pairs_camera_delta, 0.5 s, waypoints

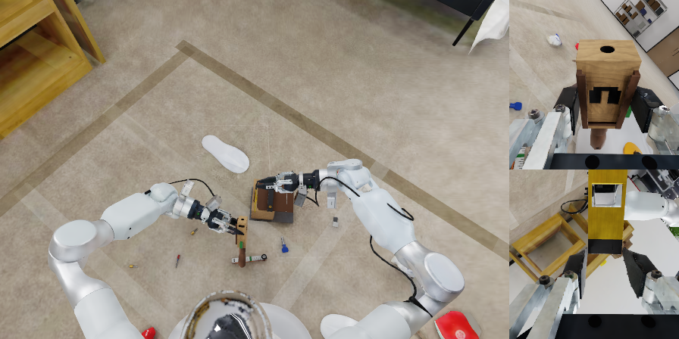R 19 47 1110, -98 6 19, -15 39 -91, 35. L -42 209 1186, 92 39 5, -12 39 -91, 44. Camera 1531, 2 -43 -90

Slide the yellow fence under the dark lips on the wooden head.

R: position x=-54 y=+3 z=+5 rotation rx=+1.4 ry=-1.6 rz=-1.4 grip=-35 | L: position x=+0 y=+0 z=+0 rotation rx=+0.0 ry=+0.0 rz=-0.1 grip=-44
